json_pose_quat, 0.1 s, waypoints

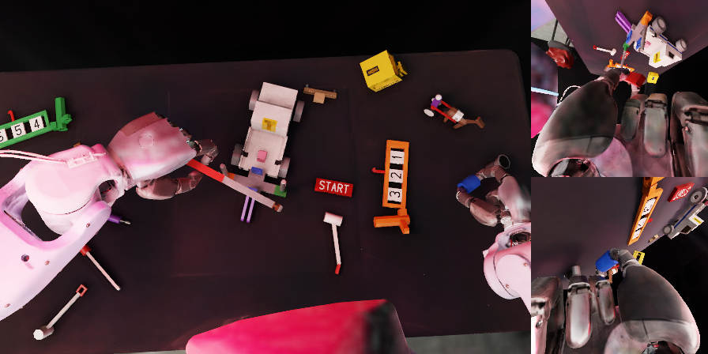R 361 -391 54, 42 31 -85, -46 88 10, 26, tips -51 -71 199, -48 -107 199, -28 -75 101, -8 -76 93, 11 -84 84. L 413 103 233, -1 -37 -93, 81 -54 21, 10, tips -44 86 191, -43 104 190, -28 79 97, -7 80 91, 12 87 82. Camera 240 24 946, 20 -2 -98, -11 -99 0
{"right": {"position": [0.361, -0.391, 0.054], "rotation": [0.247, -0.214, 0.939, 0.110], "gripper": 0.026, "thumb": [-0.051, -0.071, 0.199], "index": [-0.048, -0.107, 0.199], "middle": [-0.028, -0.075, 0.101], "ring": [-0.008, -0.076, 0.093], "little": [0.011, -0.084, 0.084]}, "left": {"position": [0.413, 0.103, 0.233], "rotation": [0.166, 0.873, 0.449, -0.092], "gripper": 0.010, "thumb": [-0.044, 0.086, 0.191], "index": [-0.043, 0.104, 0.190], "middle": [-0.028, 0.079, 0.097], "ring": [-0.007, 0.080, 0.091], "little": [0.012, 0.087, 0.082]}}

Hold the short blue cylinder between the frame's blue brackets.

{"right": {"position": [0.361, -0.404, 0.071], "rotation": [0.248, -0.104, 0.953, 0.137], "gripper": 0.000}, "left": {"position": [0.414, 0.103, 0.233], "rotation": [0.169, 0.872, 0.448, -0.098], "gripper": 0.000, "thumb": [-0.044, 0.085, 0.191], "middle": [-0.028, 0.079, 0.096]}}
